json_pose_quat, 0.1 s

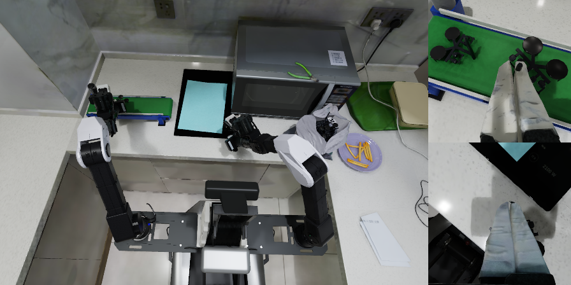R 381 -22 85, 50 40 -77, 62 -78 0, 4. L 507 494 139, 83 24 -50, 28 -96 0, 4. Camera -105 49 970, 46 0 -89, 3 -100 2
{"right": {"position": [0.381, -0.022, 0.085], "rotation": [0.112, -0.889, -0.308, -0.319], "gripper": 0.004}, "left": {"position": [0.507, 0.494, 0.139], "rotation": [0.068, -0.858, -0.121, -0.495], "gripper": 0.004}}

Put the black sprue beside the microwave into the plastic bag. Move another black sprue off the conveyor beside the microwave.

{"right": {"position": [0.381, -0.022, 0.088], "rotation": [0.114, -0.888, -0.307, -0.323], "gripper": 0.000}, "left": {"position": [0.508, 0.495, 0.137], "rotation": [0.068, -0.859, -0.122, -0.492], "gripper": 0.000}}
